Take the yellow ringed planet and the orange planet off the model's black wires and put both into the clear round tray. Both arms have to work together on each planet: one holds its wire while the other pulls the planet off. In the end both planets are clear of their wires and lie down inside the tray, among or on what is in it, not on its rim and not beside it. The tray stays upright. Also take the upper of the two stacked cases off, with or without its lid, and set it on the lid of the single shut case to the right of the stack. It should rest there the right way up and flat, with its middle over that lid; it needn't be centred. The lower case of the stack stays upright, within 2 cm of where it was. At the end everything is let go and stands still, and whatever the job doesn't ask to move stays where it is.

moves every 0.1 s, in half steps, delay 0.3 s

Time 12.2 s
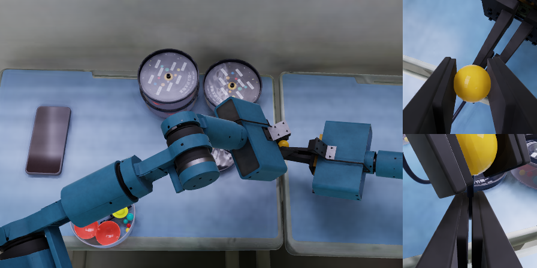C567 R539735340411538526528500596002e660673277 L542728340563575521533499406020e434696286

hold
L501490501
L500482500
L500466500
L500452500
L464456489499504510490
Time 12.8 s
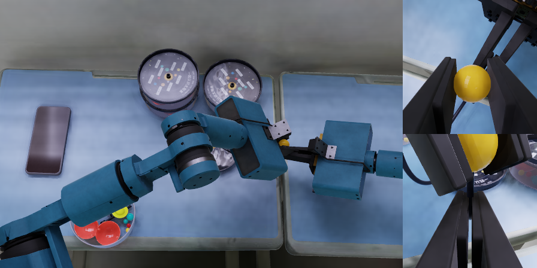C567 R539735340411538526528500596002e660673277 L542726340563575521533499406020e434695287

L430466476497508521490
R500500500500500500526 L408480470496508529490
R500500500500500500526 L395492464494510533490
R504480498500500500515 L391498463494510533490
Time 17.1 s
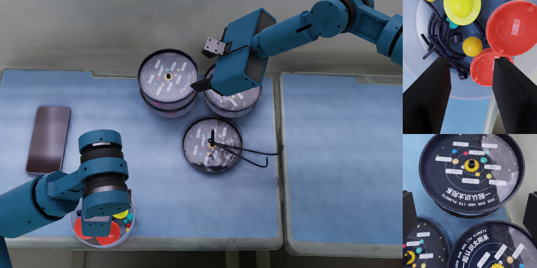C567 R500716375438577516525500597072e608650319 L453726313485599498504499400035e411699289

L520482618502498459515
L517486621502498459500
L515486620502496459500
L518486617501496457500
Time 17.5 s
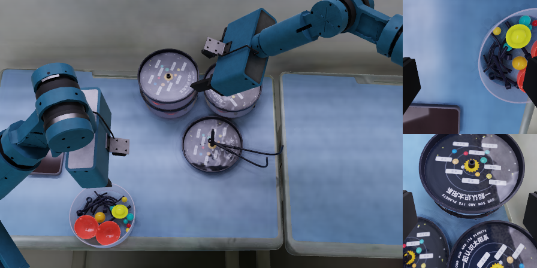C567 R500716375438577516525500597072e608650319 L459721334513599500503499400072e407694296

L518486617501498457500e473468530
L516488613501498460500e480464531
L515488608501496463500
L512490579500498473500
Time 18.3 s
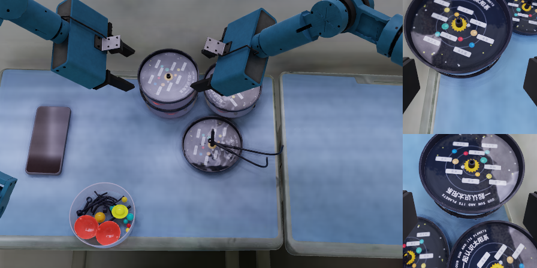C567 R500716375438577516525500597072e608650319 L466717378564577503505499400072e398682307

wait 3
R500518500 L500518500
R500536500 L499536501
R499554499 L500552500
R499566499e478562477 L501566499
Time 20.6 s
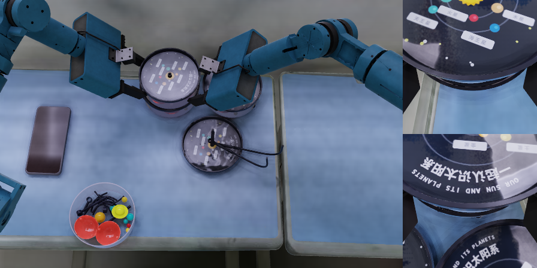C567 R498733376439577516526500597072e600665313 L470732379564577503506499400072e401684306

R499490501 L500492500
R499482501 L501484499
R508476500 L511476499
R517472499 L520472499
R545480501 L548480498
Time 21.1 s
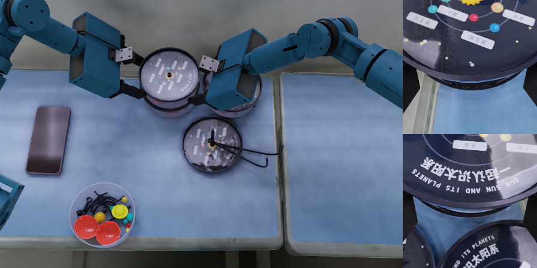C567 R498731376439577516525500597072e602664314 L470731379564577503506499400072e402683306

R571486502e557516485 L574490499
R586494503e564524477 L588494499
R589498500 L595498497
R586504500 L590500496e539478514
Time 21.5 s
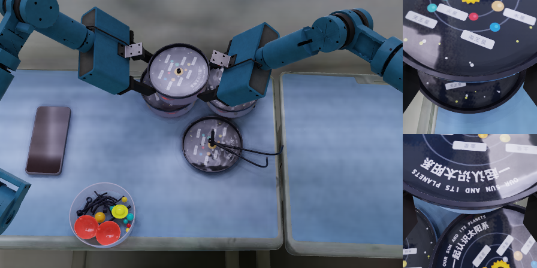C567 R508727376439578516525499597072e610663313 L480727379564577503506499400072e406682307

R581504501 L585502496e532474516
R557508500 L557508497
R537512501 L538510497
R517506499e502516489 L520506499
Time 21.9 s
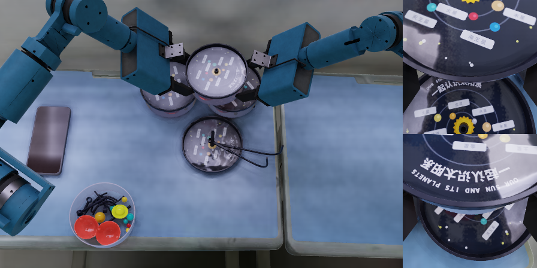C567 R526728376439577516525500597072e622667308 L498728379564577503506498400072e415678309

Re494514495 L506500500e493496505
R497498500 Le489498503
hold
hold
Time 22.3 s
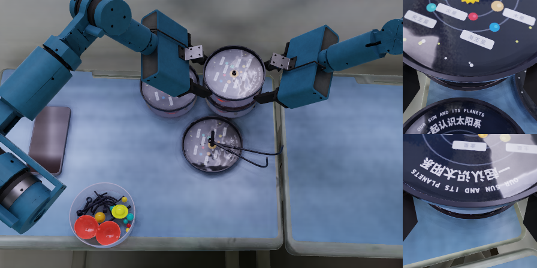C567 R531729375439577516525500597072e626669306 L503729378564577503506499400072e419676311

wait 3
R494508500 L499508499
R493518499 L496518499
R496518499 L499518499
R497516500 L501516499e485498505
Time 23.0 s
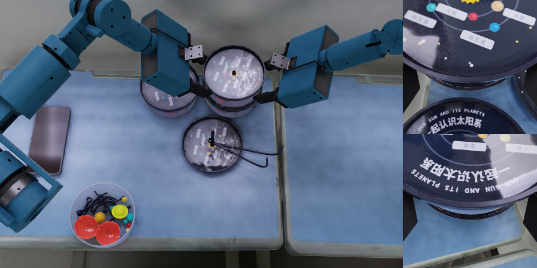C567 R531730376439577517525499597072e625670305 L503730379564577503506499400072e418675311

R499512499 L500512500e481494509
R499508499 L494510500
R503506500e493514493 L492508500
R506506500e494514492 L490506502
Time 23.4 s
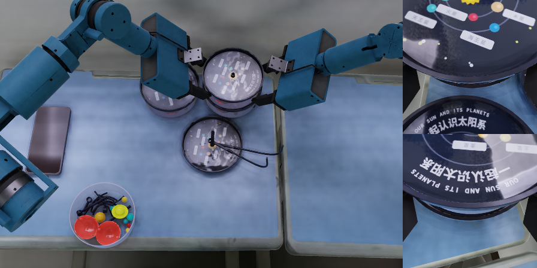C567 R531734376439577517526500596072e624671305 L503732379564577503505500400072e416675312

R508498500 L486500501
R515492498 L482494499e469498507
R514480497 L483480501e465494509
R514470497 L482470502
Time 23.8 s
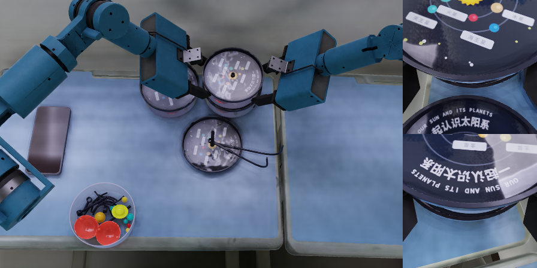C567 R531733376438577517526500597072e625672304 L501733379564576503505500400072e414675312

R510450498 L489452501
R506434500 L493436502
R503436503e506484508 L497436503
R501444501e499490507 L499444501
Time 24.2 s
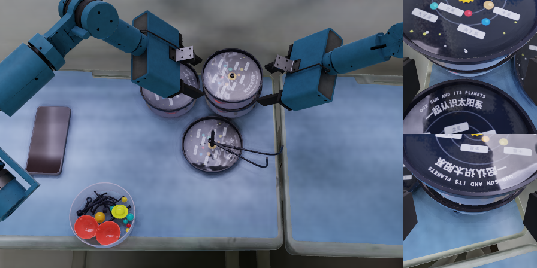C567 R533725374438577516525501597072e628670304 L498725378564576502505499400072e409673314

R500468503 L500470500
R499494501 L501494501
hold
Le492496503
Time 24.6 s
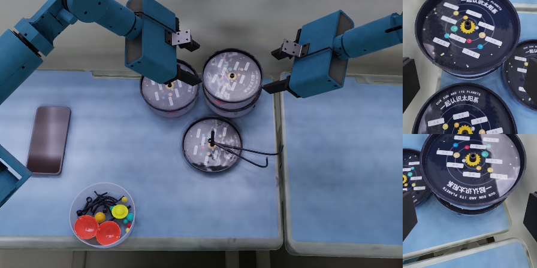C567 R534715375438576516525500597072e629667305 L498716379565576503505500400072e407671315

Le492496503
hold
hold
hold
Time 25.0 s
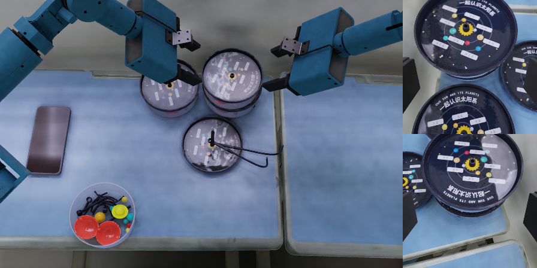C567 R534715375438576516525500597072e629667306 L498716378564577502505499400072e407671316

hold
hold
hold
hold
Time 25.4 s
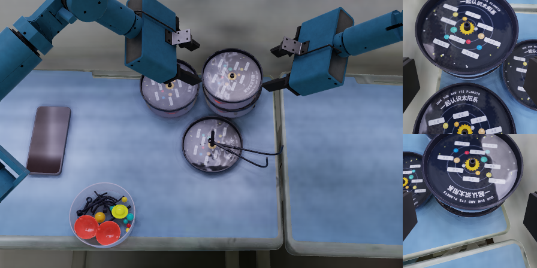C567 R534715375438576516525500597072e629667306 L498716378564577502505499400072e407671316

hold
hold
hold
hold
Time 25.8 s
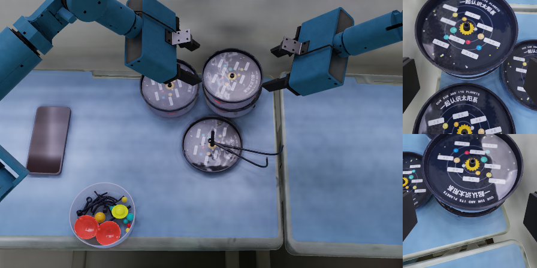C567 R534715375438576516525500597072e629667306 L498716378564577502505499400072e407670316

hold
hold
hold
hold
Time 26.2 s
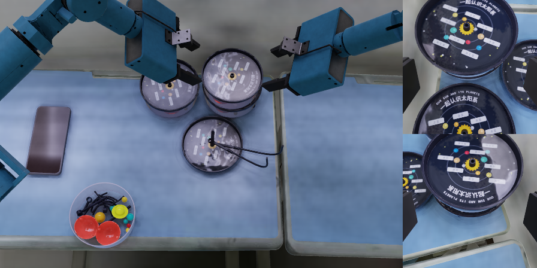C567 R534715375438576516525500597072e629667306 L498716378564577502505499400072e407670316

done
